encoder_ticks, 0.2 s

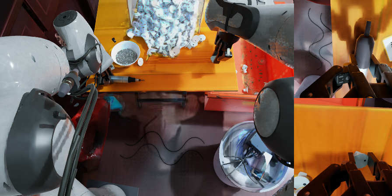R joints -8 25 14 -107 5 122 -99, 592 -126 27, -16 16 -97, -97 -19 13, 29. L joints -27 1 38 -143 -12 143 102, 457 281 19, 1 -12 -99, 99 12 0, 28. Camera 73 -1 810, 37 14 -92, 16 -98 -9
1953,2331,2209,832,2105,3442,918,29,1739,2057,2481,417,1911,3673,3213,28

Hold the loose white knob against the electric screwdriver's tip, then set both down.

1953,2331,2209,832,2105,3442,918,52,1739,2054,2480,414,1914,3673,3211,47
